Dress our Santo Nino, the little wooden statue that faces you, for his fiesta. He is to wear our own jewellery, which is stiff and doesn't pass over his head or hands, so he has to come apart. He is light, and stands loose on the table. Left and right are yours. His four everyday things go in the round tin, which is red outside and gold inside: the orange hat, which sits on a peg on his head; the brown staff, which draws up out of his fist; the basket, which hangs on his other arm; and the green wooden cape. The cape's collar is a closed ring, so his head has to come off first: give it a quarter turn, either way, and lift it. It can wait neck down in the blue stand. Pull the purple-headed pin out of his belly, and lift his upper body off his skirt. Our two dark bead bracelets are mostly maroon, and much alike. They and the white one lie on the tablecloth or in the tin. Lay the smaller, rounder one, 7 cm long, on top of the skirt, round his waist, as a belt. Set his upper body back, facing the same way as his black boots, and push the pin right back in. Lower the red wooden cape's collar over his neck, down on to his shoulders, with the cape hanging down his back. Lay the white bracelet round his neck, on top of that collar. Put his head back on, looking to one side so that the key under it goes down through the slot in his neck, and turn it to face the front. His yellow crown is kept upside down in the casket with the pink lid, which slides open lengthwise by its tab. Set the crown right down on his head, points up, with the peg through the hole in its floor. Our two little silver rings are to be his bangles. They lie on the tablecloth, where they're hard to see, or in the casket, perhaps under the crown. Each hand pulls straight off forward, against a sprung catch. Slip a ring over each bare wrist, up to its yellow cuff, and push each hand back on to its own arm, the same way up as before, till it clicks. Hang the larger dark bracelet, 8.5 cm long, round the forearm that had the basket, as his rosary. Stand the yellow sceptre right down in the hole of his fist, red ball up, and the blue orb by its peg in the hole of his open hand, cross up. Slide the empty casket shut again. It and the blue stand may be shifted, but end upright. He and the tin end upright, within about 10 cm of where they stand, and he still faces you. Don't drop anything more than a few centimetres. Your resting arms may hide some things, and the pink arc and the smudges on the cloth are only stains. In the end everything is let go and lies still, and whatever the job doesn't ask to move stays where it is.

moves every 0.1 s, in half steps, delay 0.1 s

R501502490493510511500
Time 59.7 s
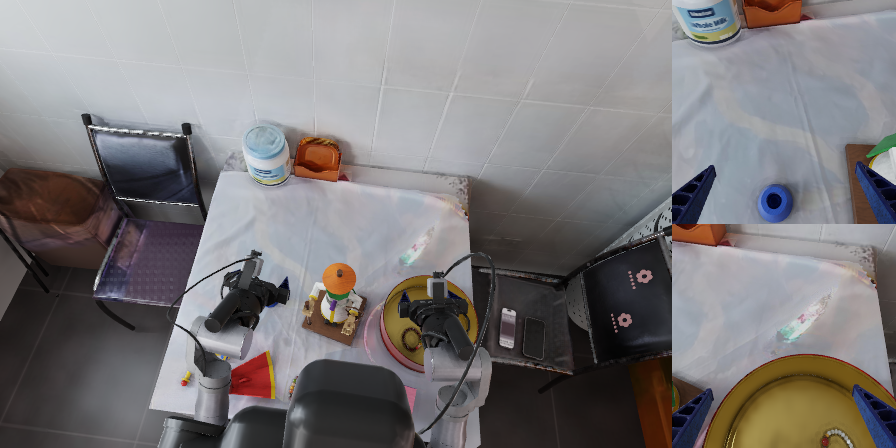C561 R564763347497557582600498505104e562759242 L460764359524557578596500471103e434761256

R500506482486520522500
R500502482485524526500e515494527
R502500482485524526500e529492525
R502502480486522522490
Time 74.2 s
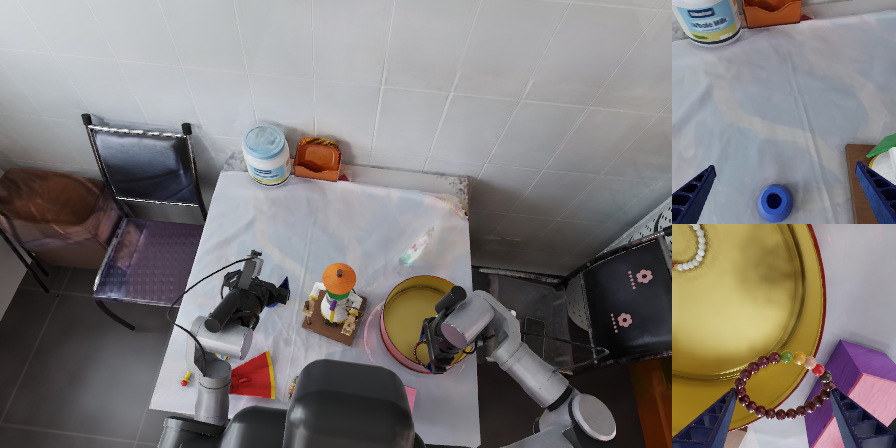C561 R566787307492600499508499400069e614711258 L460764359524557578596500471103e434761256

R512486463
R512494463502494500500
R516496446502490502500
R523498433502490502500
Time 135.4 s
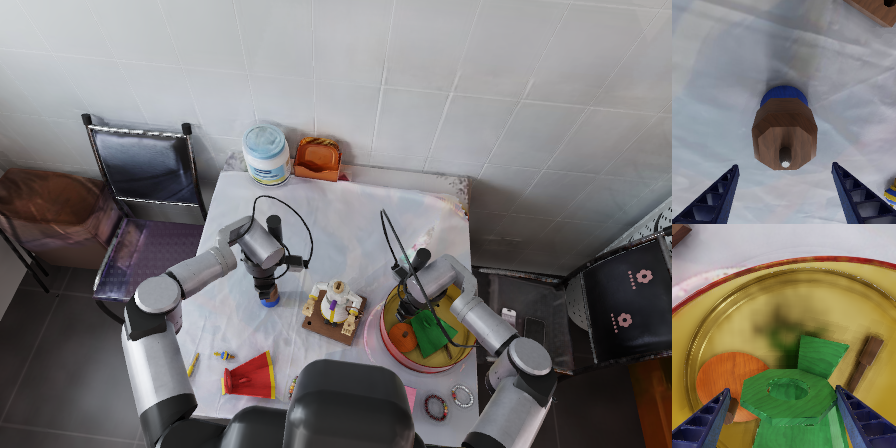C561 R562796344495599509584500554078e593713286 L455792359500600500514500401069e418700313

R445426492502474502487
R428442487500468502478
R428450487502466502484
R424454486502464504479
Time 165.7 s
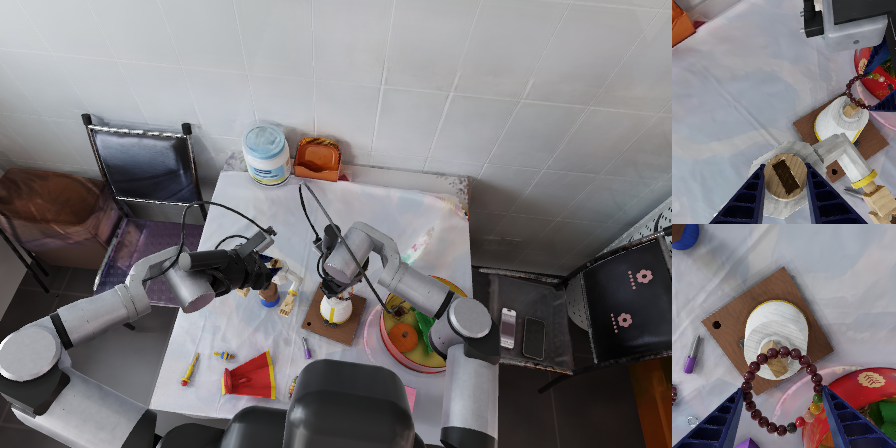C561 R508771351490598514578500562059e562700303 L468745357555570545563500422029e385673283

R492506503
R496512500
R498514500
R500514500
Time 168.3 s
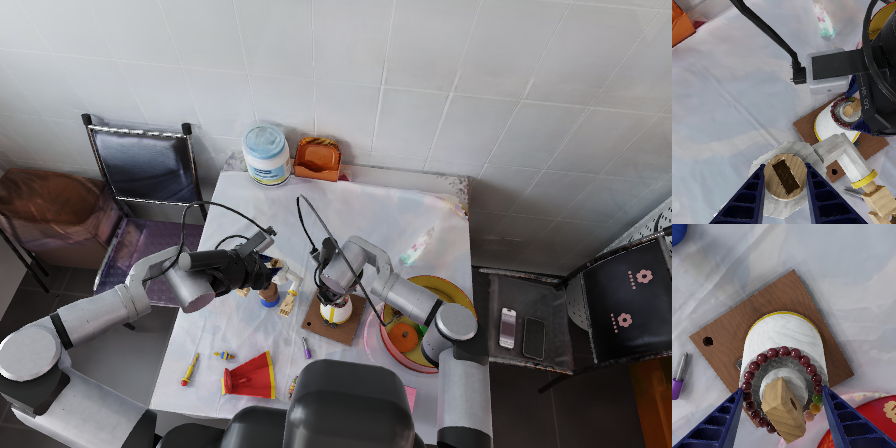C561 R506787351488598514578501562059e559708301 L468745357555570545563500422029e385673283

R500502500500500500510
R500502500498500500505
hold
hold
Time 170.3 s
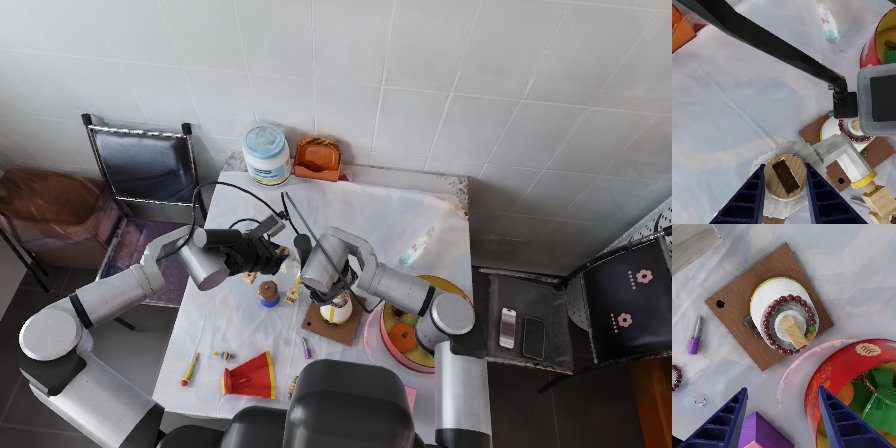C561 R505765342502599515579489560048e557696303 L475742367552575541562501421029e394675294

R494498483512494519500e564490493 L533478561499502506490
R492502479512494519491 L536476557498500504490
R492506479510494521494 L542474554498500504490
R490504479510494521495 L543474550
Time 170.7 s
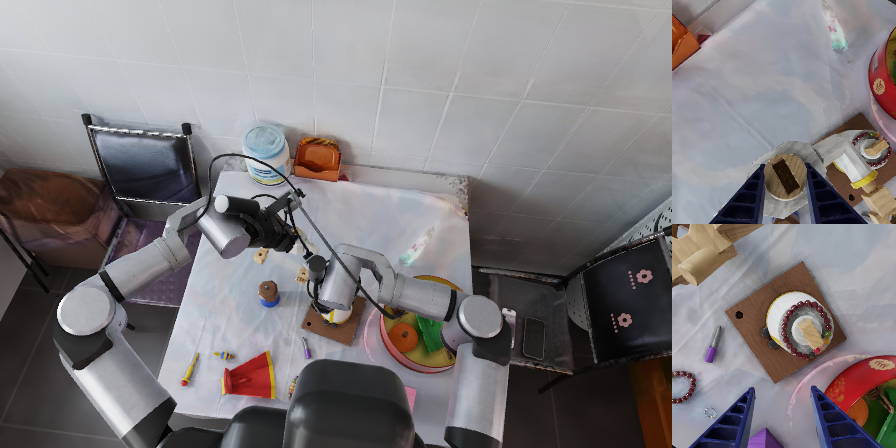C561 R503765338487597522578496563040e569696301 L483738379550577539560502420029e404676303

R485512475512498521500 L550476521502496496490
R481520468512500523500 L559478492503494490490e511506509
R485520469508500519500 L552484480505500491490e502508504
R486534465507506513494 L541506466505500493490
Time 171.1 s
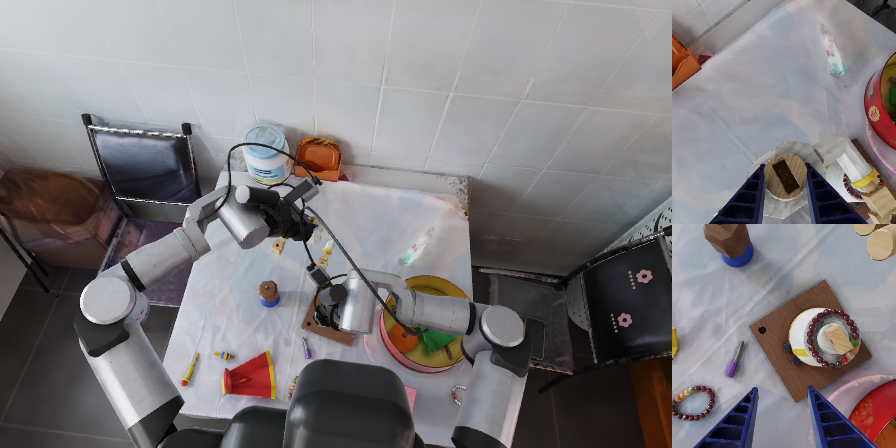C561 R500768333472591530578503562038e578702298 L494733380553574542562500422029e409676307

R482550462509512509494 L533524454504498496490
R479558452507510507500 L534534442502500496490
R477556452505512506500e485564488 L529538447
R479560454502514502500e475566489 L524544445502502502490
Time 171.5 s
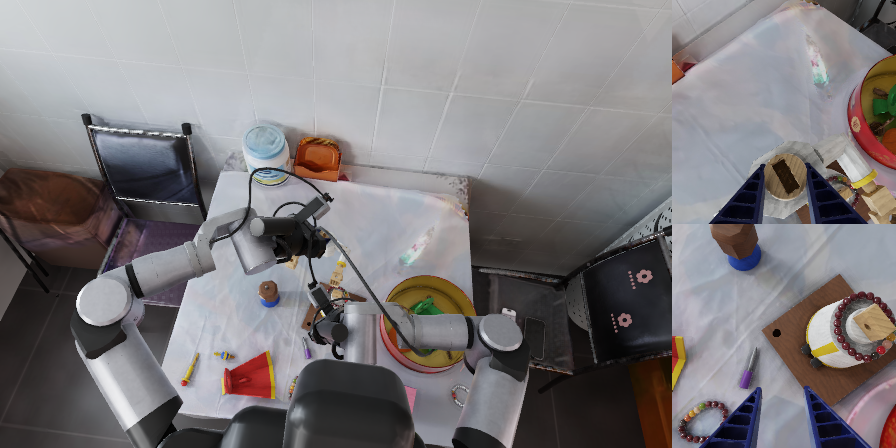C561 R496778327471587540584504554033e578711295 L500739370555570545564499423029e408677306

R479560454502514500500 L521548448
R481560458504514500500 L523548447
R481560456502514500500 L521550450
R483560456502516498500 L519548450500502502490e503536508
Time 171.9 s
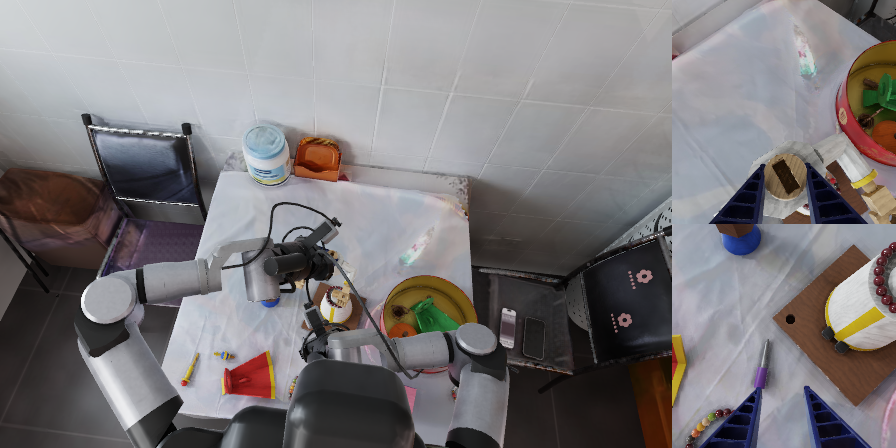C561 R491790318475586545590503544033e571723293 L505748360555570545564500423029e408680307

R484556463502516498500 L514542460e503536508
R486550467502512498500 L513532472
R491542475502510496500e470540479 L506524483
R494534477500510498500e476532480 L504520485
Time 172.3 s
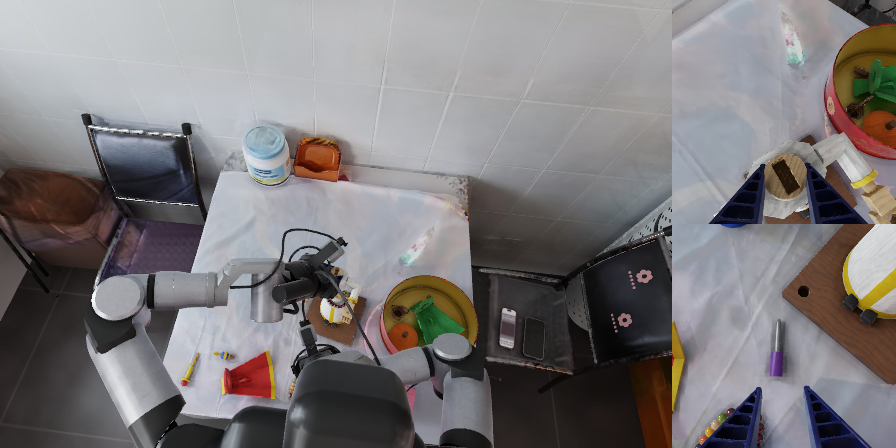C561 R488800312481585549594501535033e564731290 L507755354554571545563501423029e409685308

R494526483500508500500 L505518487
R497518488 L503512492
R499510494 L500514496
R502504498 L500516498
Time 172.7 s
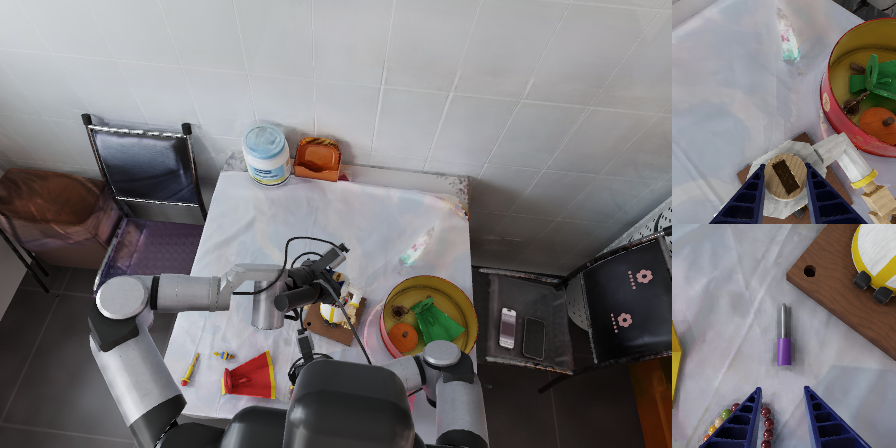C561 R487803310483585549595500532033e561735288 L508757352555571545563501422029e409687309

L500518498
L500516498
L500514500
Re495492509 L500514500
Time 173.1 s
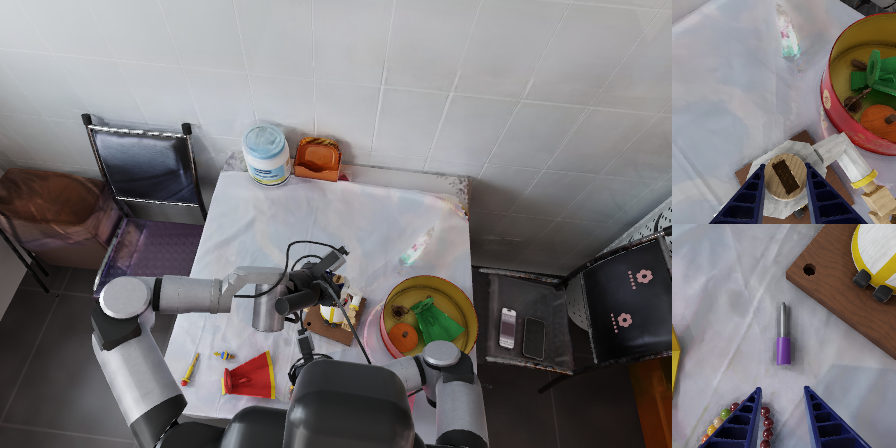C561 R488804310483585550595500532033e561734288 L508760352554571545563501422029e409688309

Re493490509 L500512500
L500508500
hold
hold
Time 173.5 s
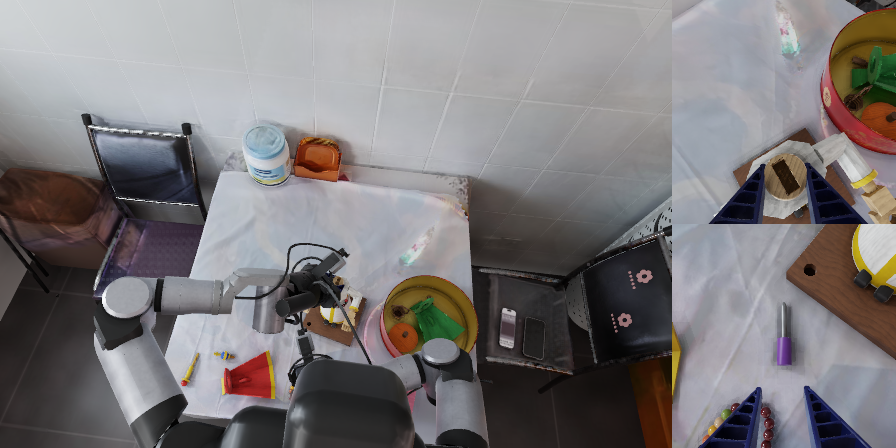C561 R487804309483585550595501531033e561734288 L508761352554571545563501422029e409689309

hold
hold
hold
L500506500
L500514500
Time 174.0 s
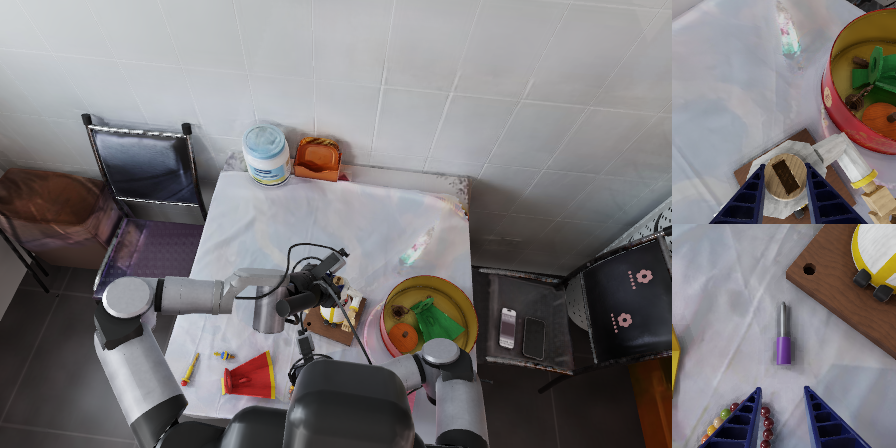C561 R488804309483585550595500531033e561734289 L508762352554571545563501422029e410690309

L500510500
L500510500
L502510500
L500510498
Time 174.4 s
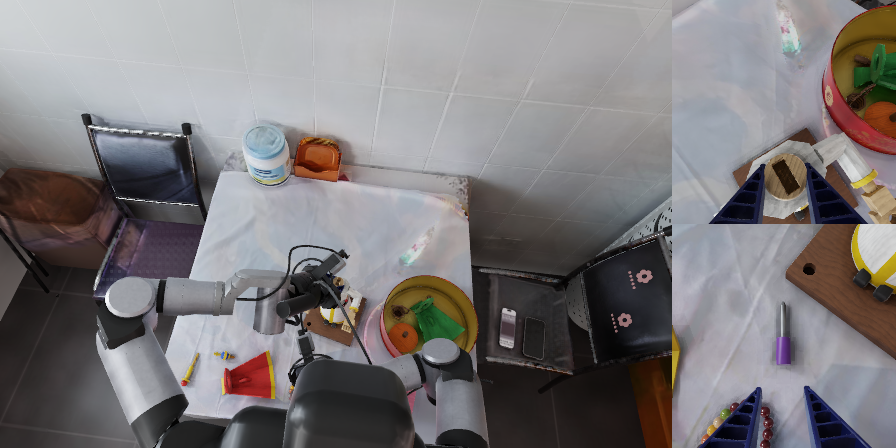C561 R488804309483585550595500531033e561734289 L508764352554571545563501422029e410691309

L500510500
L500512500
L500510500
L500504500
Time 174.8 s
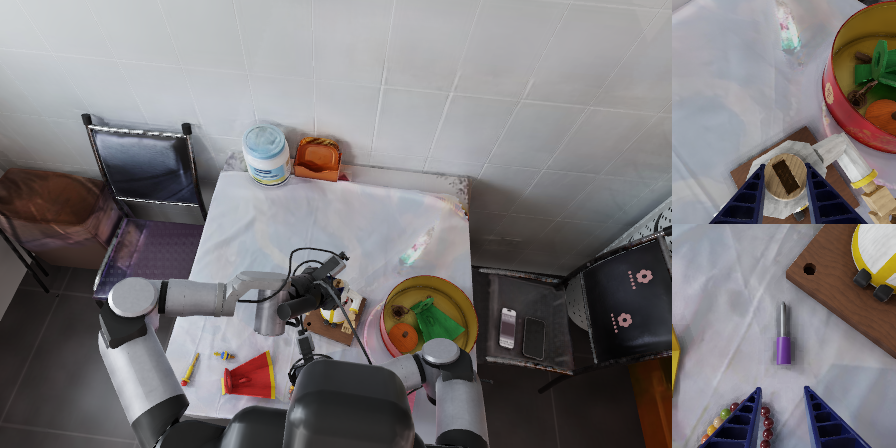C561 R488804309483585550595500531033e561734289 L508766352554571545563501422029e410693309

hold
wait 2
L500508500
L500514500
L500514500
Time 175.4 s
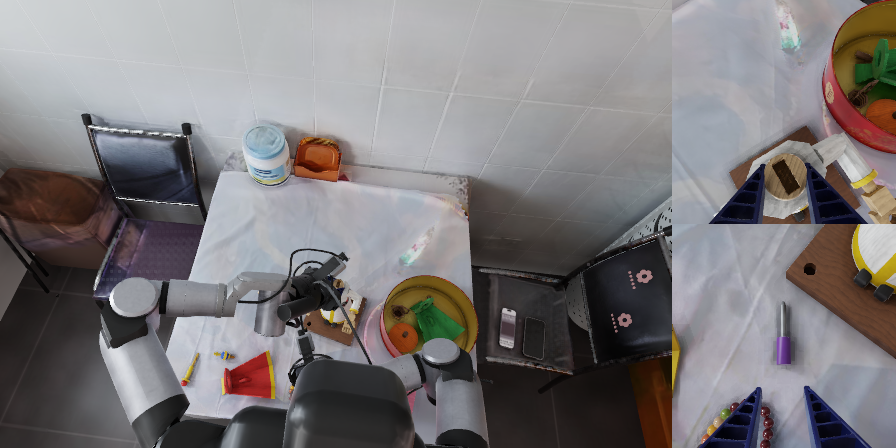C561 R488804309483585550595500531033e561734289 L508768352554571545563501422029e410694309

L500508500
L500508500
L500510500
L498514500
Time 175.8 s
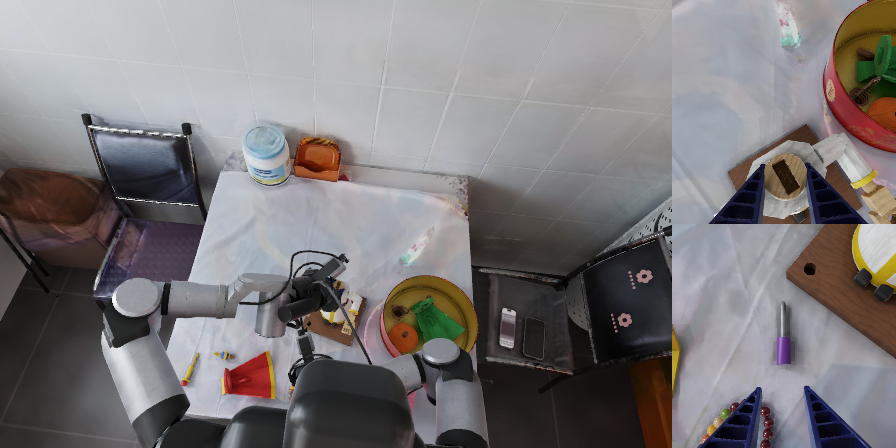C561 R488804309483585550595500531033e561734289 L508770352554571545563501422029e411695309

L498512500
L500506500
hold
hold
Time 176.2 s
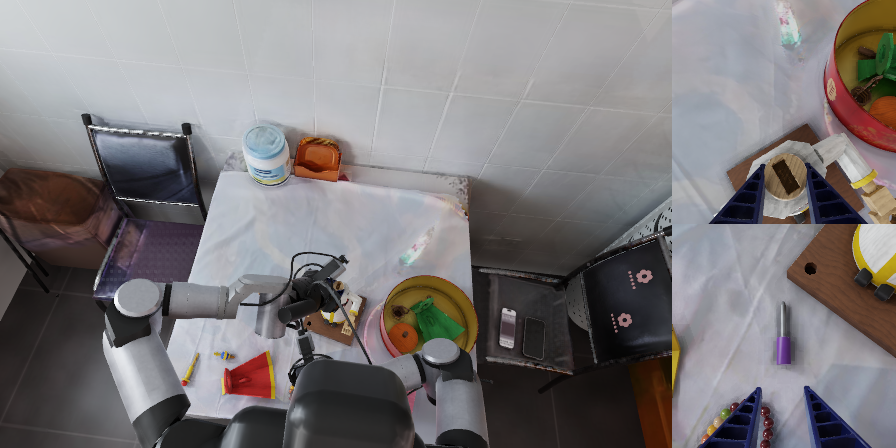C561 R488804309483585550595500531033e561734288 L508771352554571545563501422029e410696309

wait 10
R496524517 L498502500500500500516
R491550531 L498502500500500500516
R495552531 L483488488498498500513
R495542525 L469470475496496500500
R494530519 L459478470484488498507
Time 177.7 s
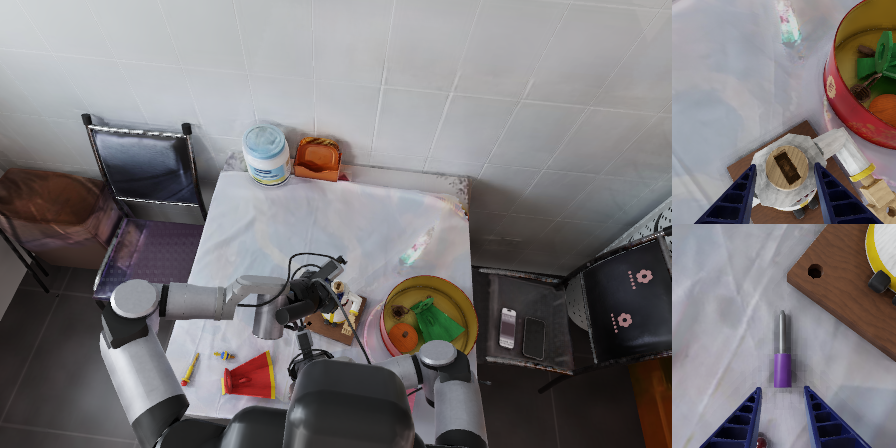C561 R486813315483585549595501532033e560735288 L505769350554571545564500423044e408694308

R497522514 L456492468473482495507
R497514508 L455502473471478495500
R497510506 L459504476471478495500
R496506502500500500467 L459508476471478495500
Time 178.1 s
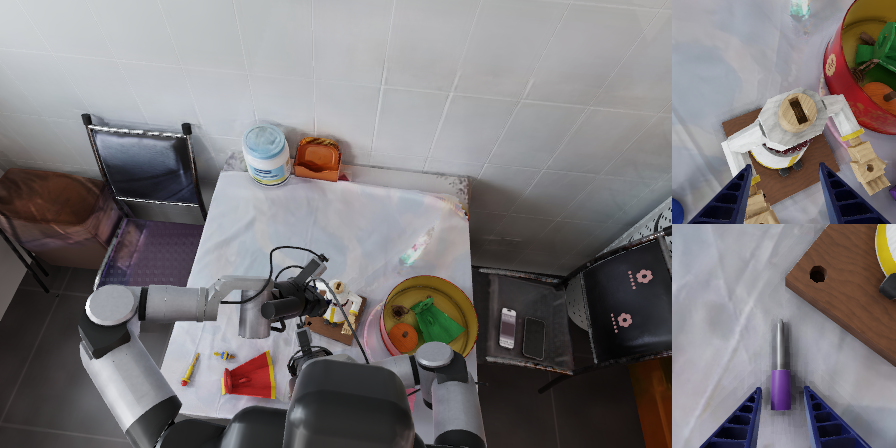C561 R485816317483585549595501531033e558736287 L496769343550578537575482436050e402689304

R498502500502500498467 L460508480471478495500
R498500500502500500482 L459510478469476495508
R498500500500500500488 L458510480472476497508
R500502500500500500488 L457512478471478495500
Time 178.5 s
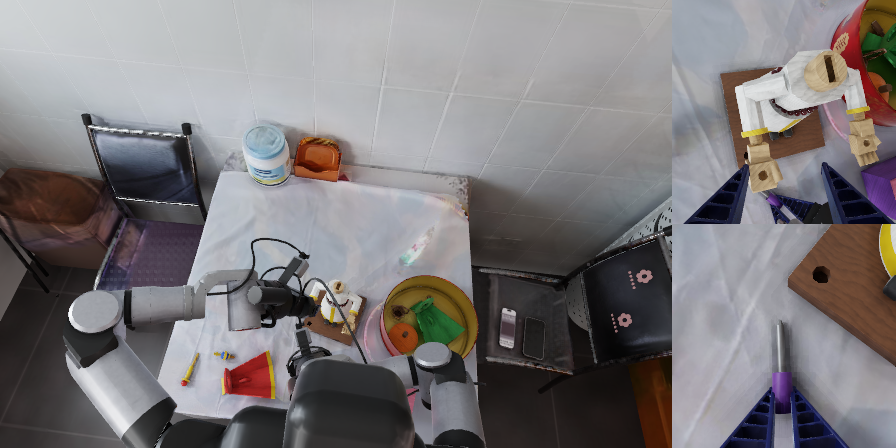C561 R485816317483585550595500531013e558736287 L488771339547584528583468455058e397687300

R500500500500500500488 L456512479471478493500e471504475
L454512481471476493500e471506471
L454510481471474491500
L454510481473474491507
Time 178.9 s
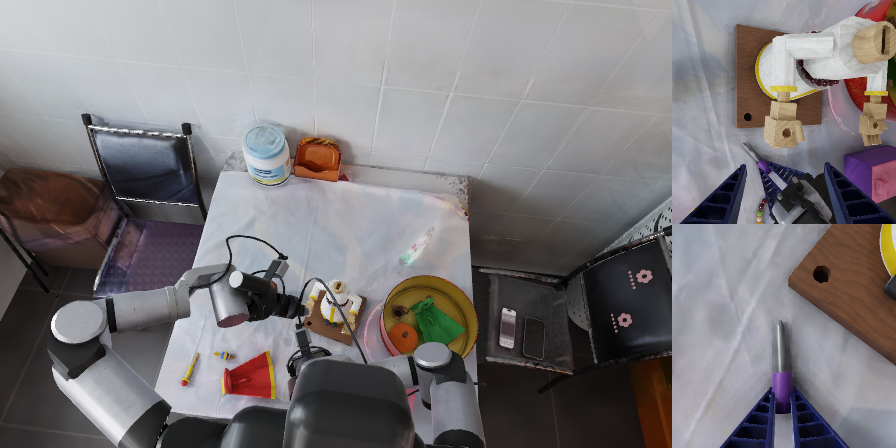C561 R485816317483585550595500531013e558736287 L479773334549586517587455479058e392687295

L454512483473474491507
L454510483475476489500
L450510485474474487500
L450510483474472487500
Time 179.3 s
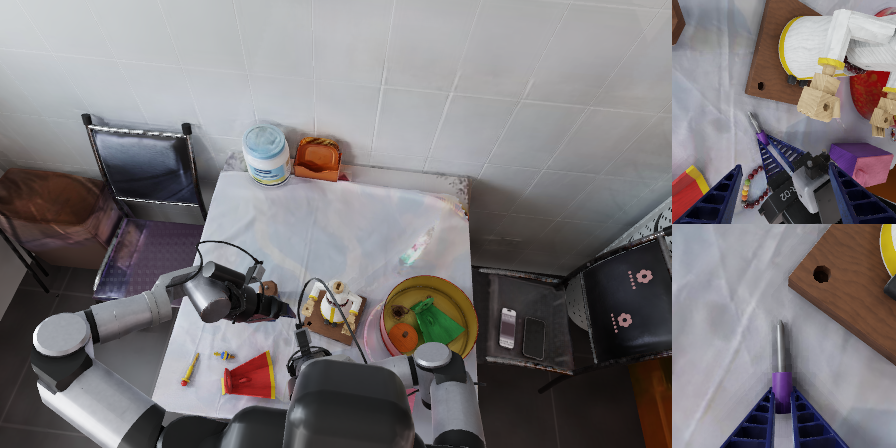C561 R485816317483585550595500531013e558736287 L469775330554584509584446504064e386686288

L450510485476472486500
L450510485478474484507
L448510485478472484507
L446510488478470484500
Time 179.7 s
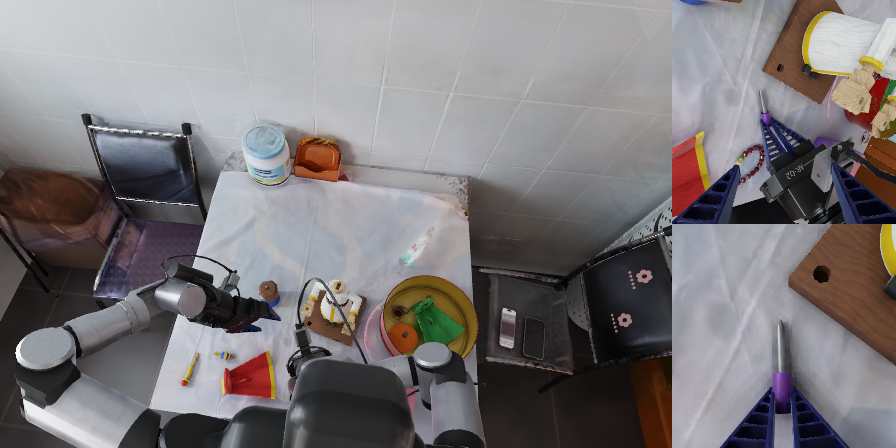C561 R485816317483585550595500531013e558736287 L460777326562578507574439530071e382686281

L448508487480472484500
L446510486480472484500
L448510483480470484500
L448512483480470486508
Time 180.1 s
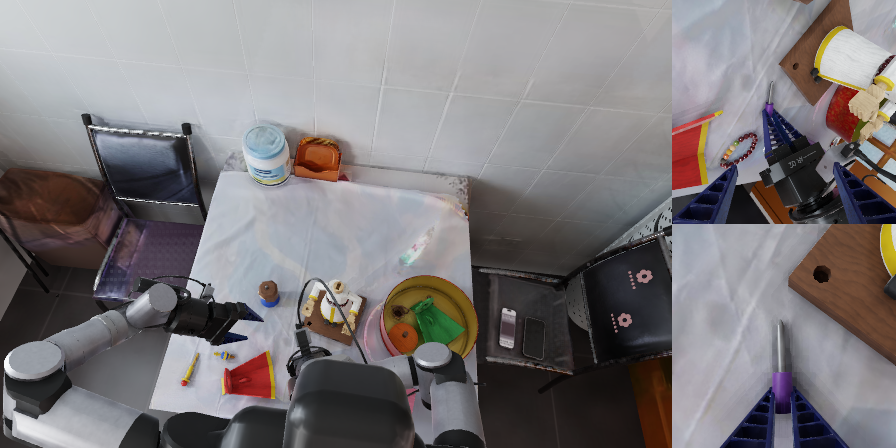C561 R485816317483585550595500531013e558736287 L450778324570571510557437553071e379685275

L450512479478472486508
L453512477479472488500
L455514475477472490500
L457514470475472491500
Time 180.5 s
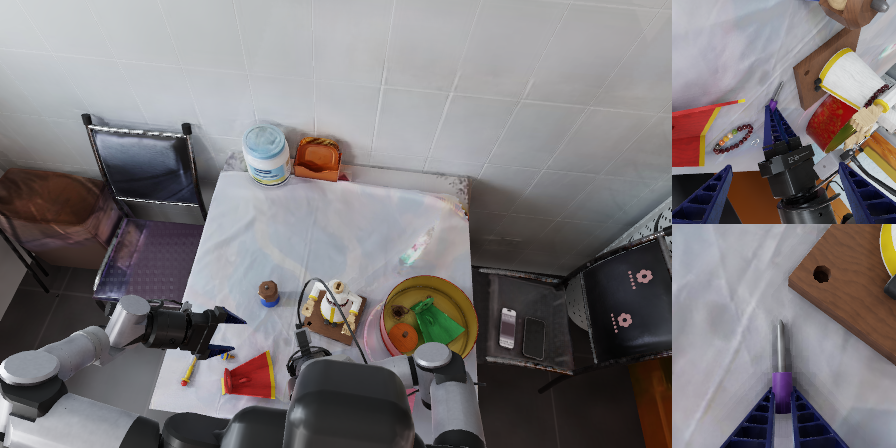C561 R485816317483585550595500531013e558736287 L440781319574566514538443573079e377685271

L458514468475472491500
L460516466475472493500e491502475
L462518464473472495500e490508467
L466516463473472495506
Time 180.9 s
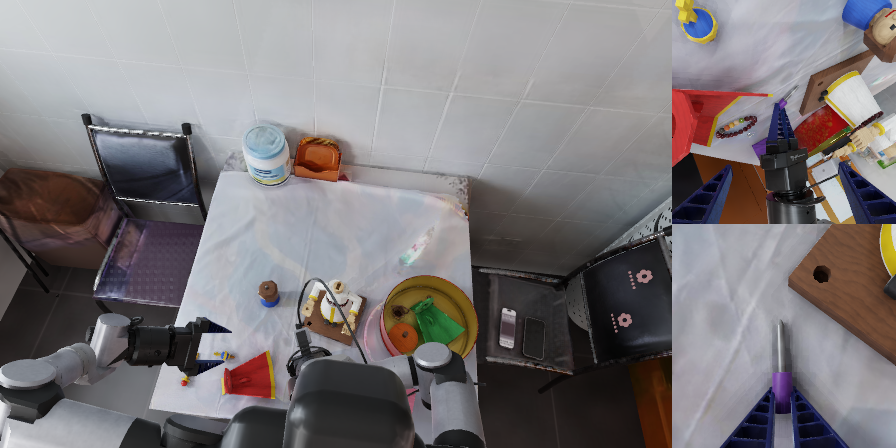C561 R485816317483585550595500531013e558736287 L432784313574565517518457588079e376685266

L470516461473474495506
L474516459471474495500
L474518459472476497500
L478516460474478499500
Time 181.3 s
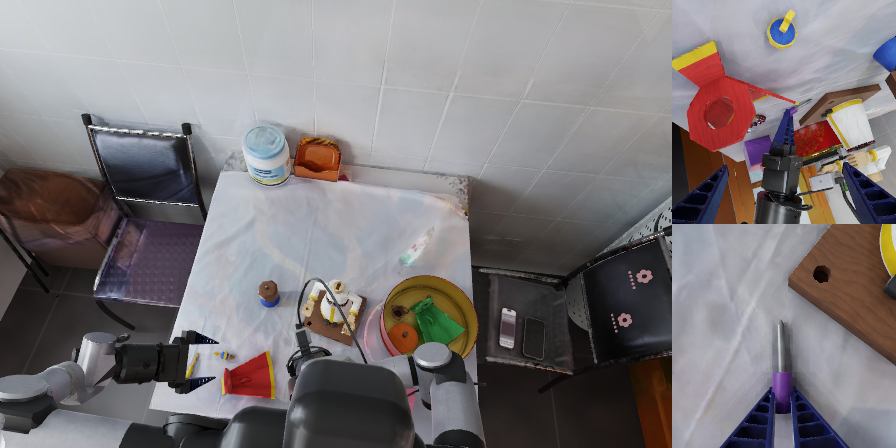C561 R485816317483585550595500531013e558736287 L426788304572567517500476597084e375685261

L483512468478482498500
L487510473482486500500
L495504486490492499500
L497504488492492499500
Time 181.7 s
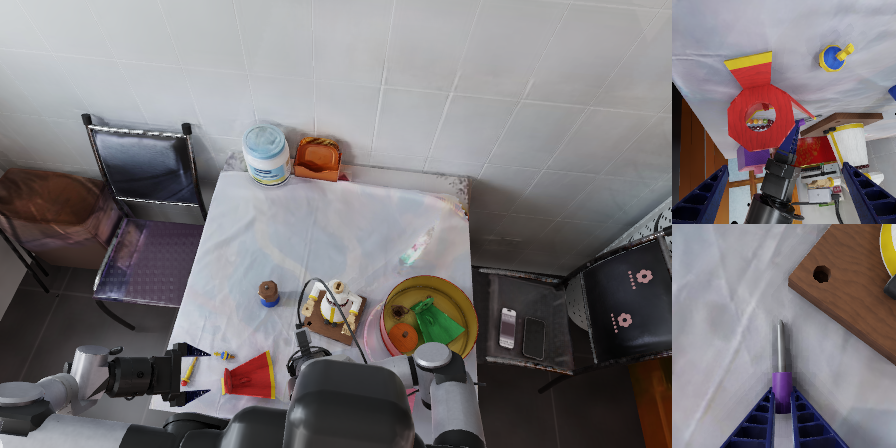C561 R485816317483585550595500531013e558736287 L423791298571569515490489599084e374685259

L495504488490492499500
L495504486490494499500
L497504488494496501500e496506482
L497504488494496501500e496506478
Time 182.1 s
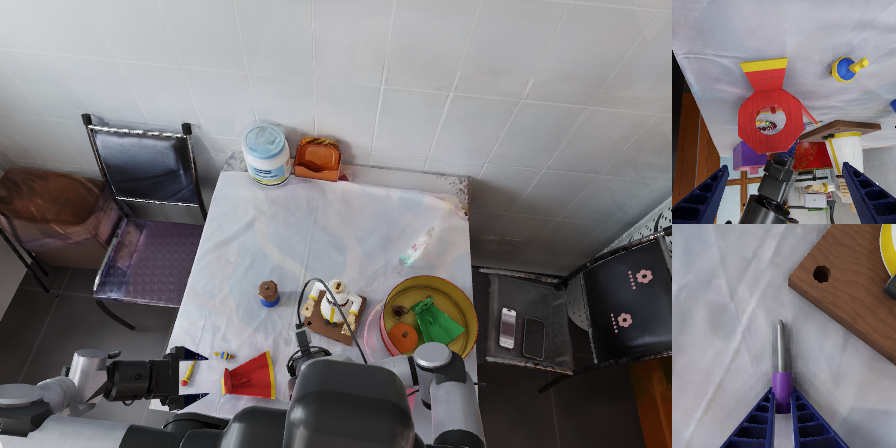C561 R485816317483585550595500531013e558736287 L422792296570570514485495599084e374685258

L497502492494494499500
L497502492494494499500
L497502490494496501500
L499502494
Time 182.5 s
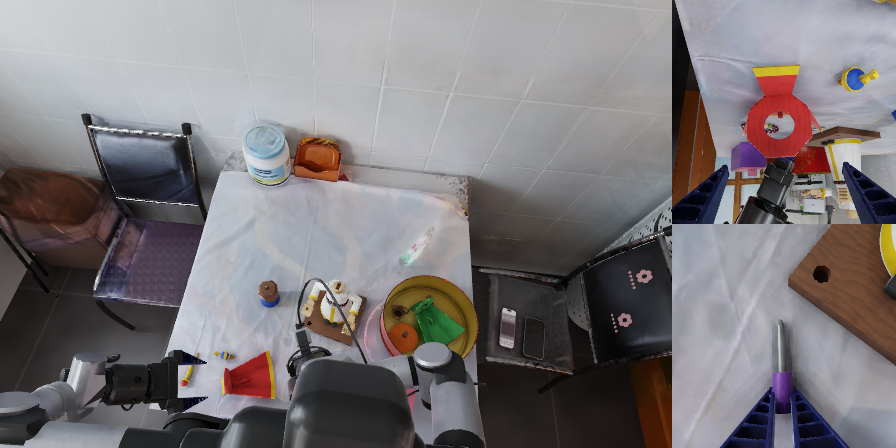C561 R485816317483585550595500531013e558736287 L421793294569571514481499598084e374686255

Le499506488
Le499506488
L502496502
hold
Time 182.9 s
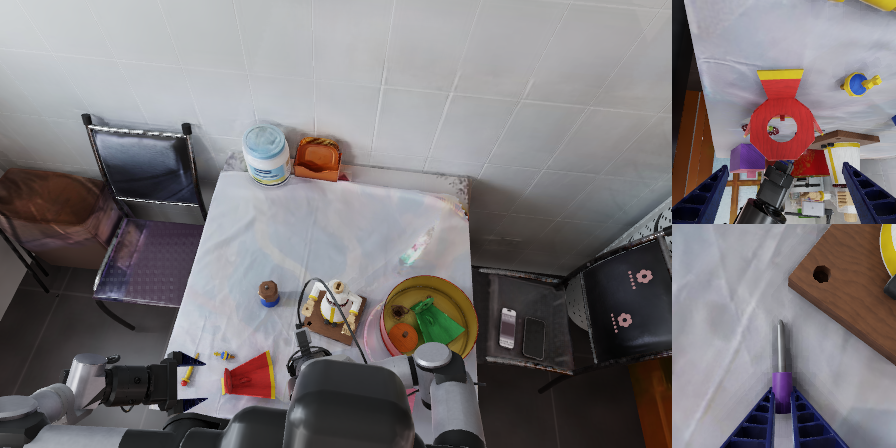C561 R485816317483585550595500531013e558736287 L420793294569571514481500598084e374686254

hold
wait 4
R500476502
R502450502
R505438510503514508490
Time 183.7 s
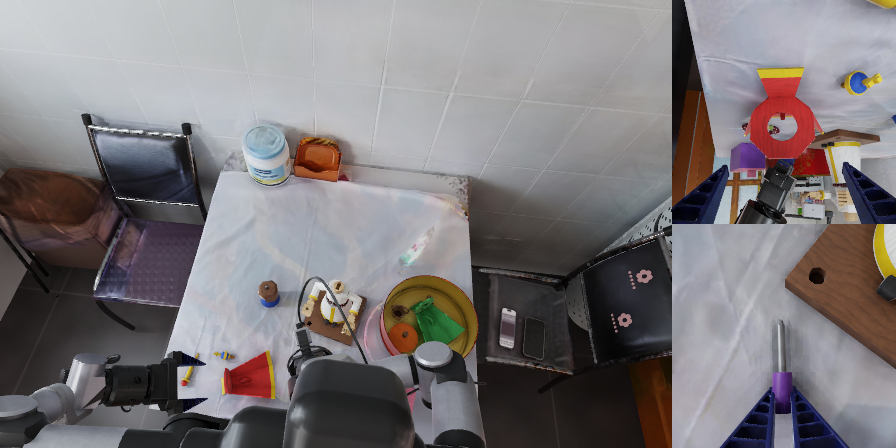C561 R486812317484585550595500531013e559735287 L421793294569571513481500598084e374686254

R512442515505528514490
R516450516506532515490
R516456514506532515490
R516458514505532514490
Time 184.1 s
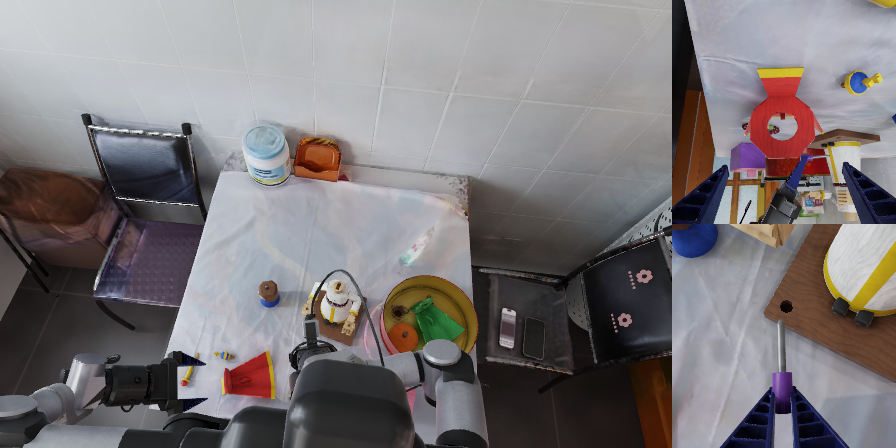C561 R489801321488582556599509508013e561734288 L421793294569571513481500598084e374686254

R516458514505532514490
R516458516506532515490
R516458514506532515490
R518458516506532515490
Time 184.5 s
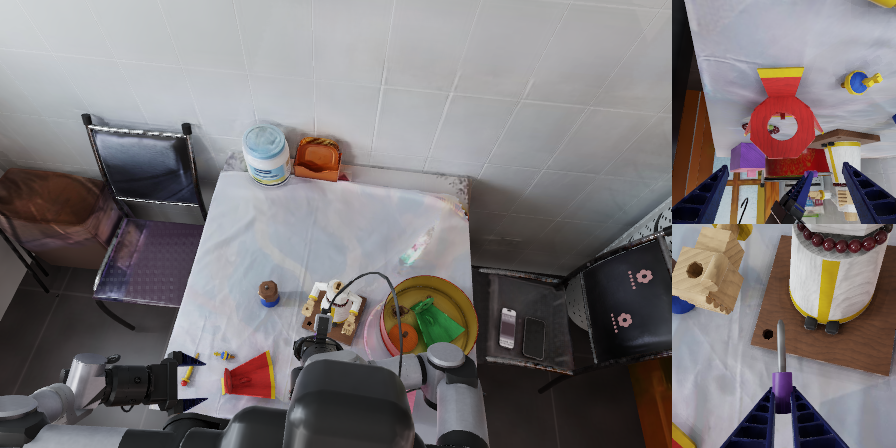C561 R493793324495579562597519484013e562736287 L421793294569571513481500598084e374686254

R516458514506532515490
R516460520505532514490
R517462526503528514490e499486512
R510476521503516508490e506478517
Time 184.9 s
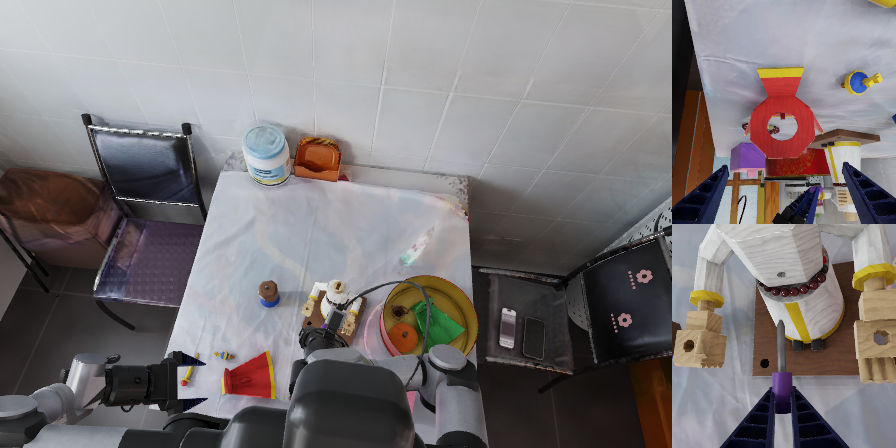C561 R497785328501576564588530463013e561736286 L421793294569571513481500598084e374686254

R506490515
R505498510
R507500511
R503498510500502502490e508476515
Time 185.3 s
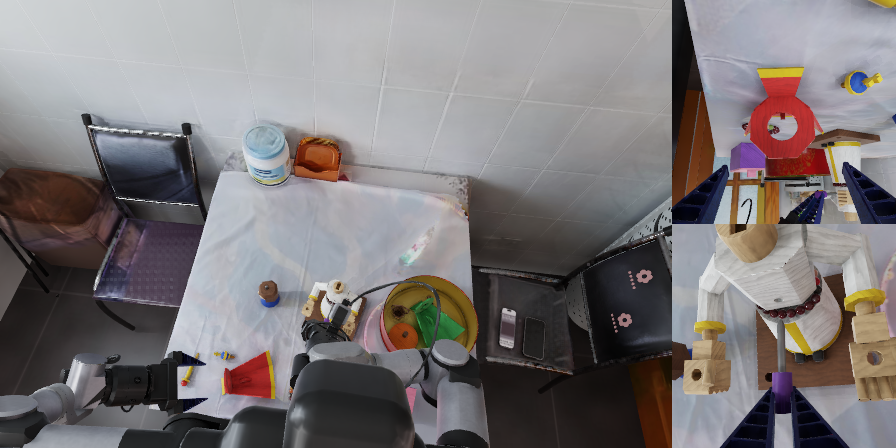C561 R498784331502576565587530462013e562733289 L421793294569571513481500598084e374686254

R501498506e506478515
R502498504
hold
hold
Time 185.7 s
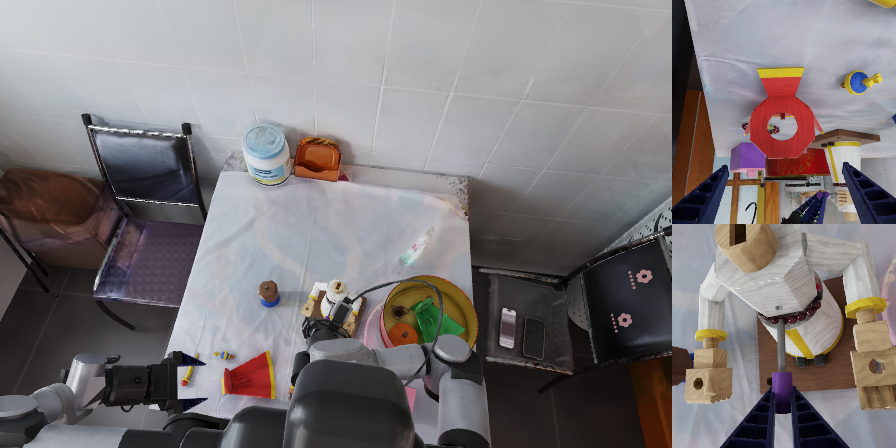C561 R499783332502576565587531461013e563731290 L421793294569571513481500598084e374686254

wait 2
R500498504502496500490
R503498508504494500490
R505498512
R505498512e505478514
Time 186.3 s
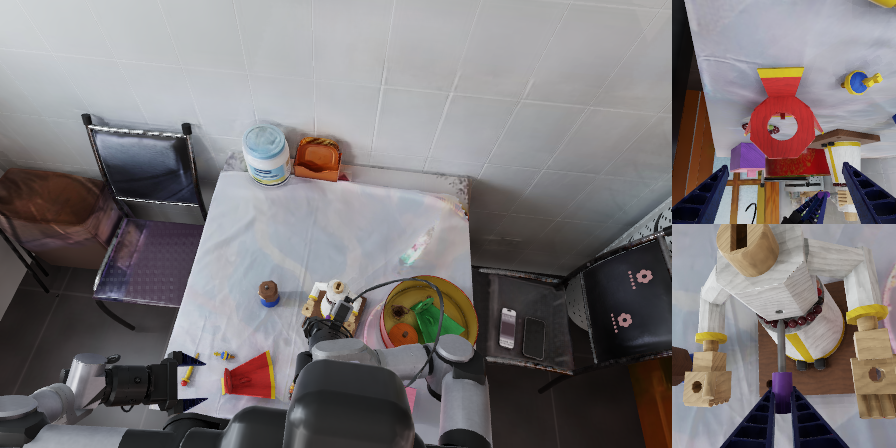C561 R499783333501575566588531464013e564730291 L421793294569571513481500598084e374686254

R503498508e504476516
R505498510
R505502510
R505500510
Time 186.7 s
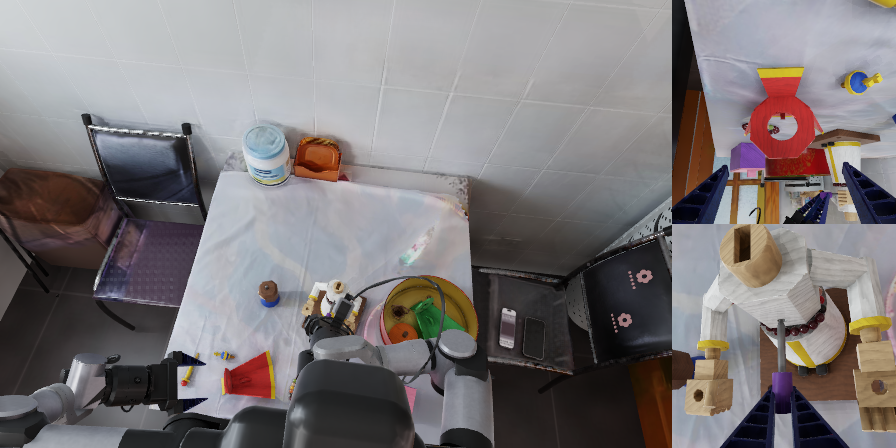C561 R500783334500575567588532464013e565727292 L421793294569571513481500598084e374686254

R503498510
R503498512e501478512
R505500510e501476514
R503498506
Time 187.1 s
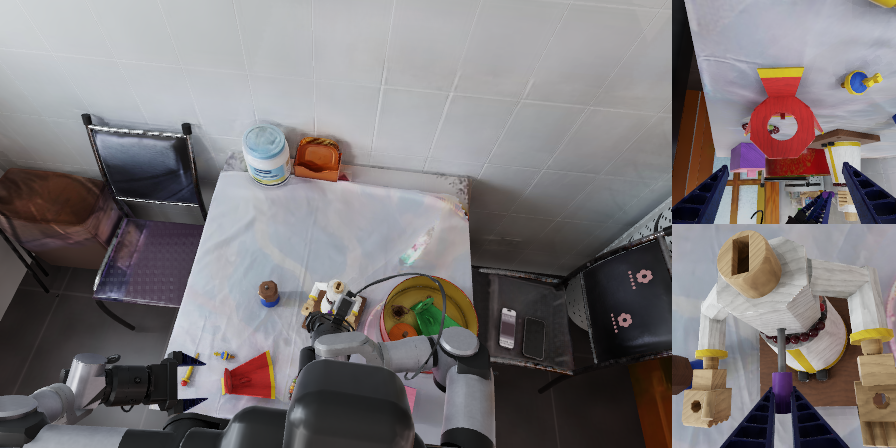C561 R501783336500575566588532464014e566725293 L421793294569571513481500598084e374686254

hold
hold
hold
R505500514
R508500521
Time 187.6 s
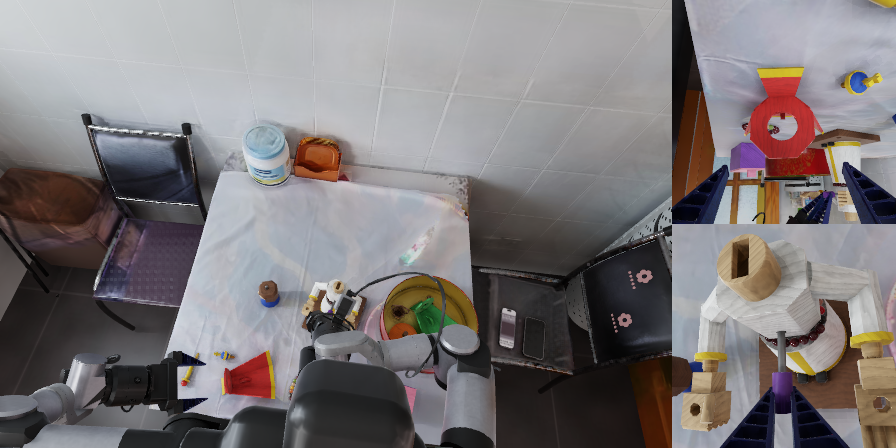C561 R501783337500575566588532464014e567724294 L421793294569571513481500598084e374686254

R510500523
R505500514
R505500512
R505500512e505484508
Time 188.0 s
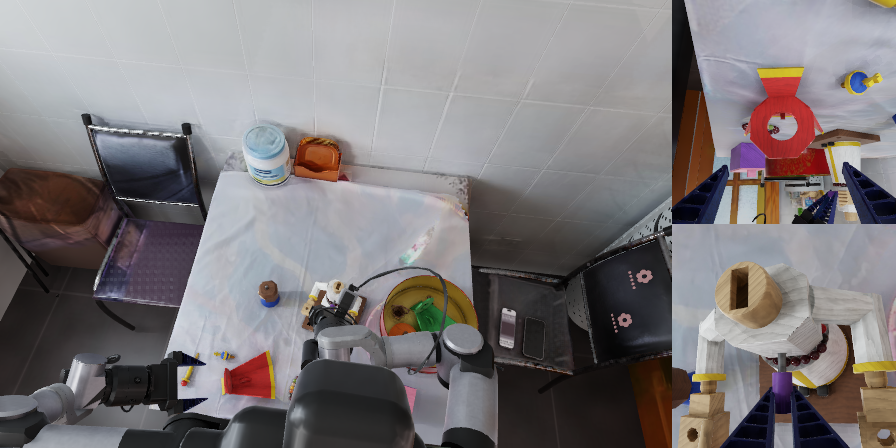C561 R502783340500575567588532464014e568722294 L421793294569571513481500598084e374686254

R505500512e505482508
R505500512
R505500512500498500490
R505500512
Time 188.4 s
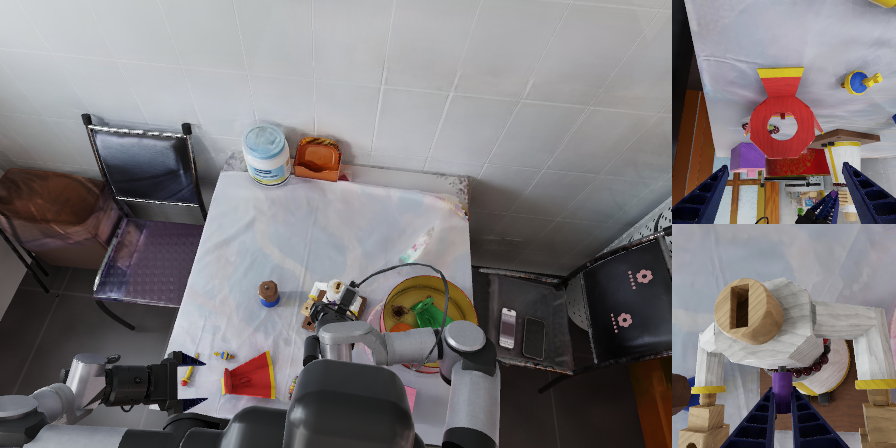C561 R503783343500575567588532465014e569720295 L421793294569571513481500598084e374686254

R505500508
R502500504
hold
hold
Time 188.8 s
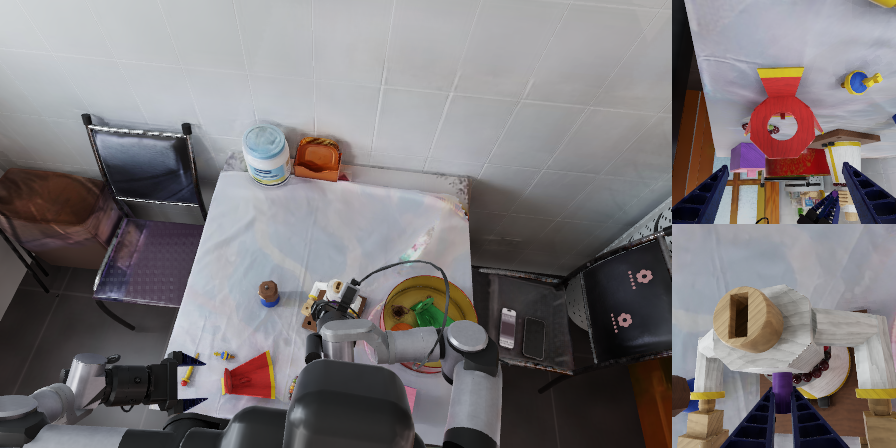C561 R503783344500575567588532465014e569720295 L421793294569571513481500598084e374688254

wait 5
R502500500500500498514 L521522504
R502500500500500498513 L541544506
R500500500500500500510 L543538508
R496480478 L533530509
R496462464 L529528507e501540488
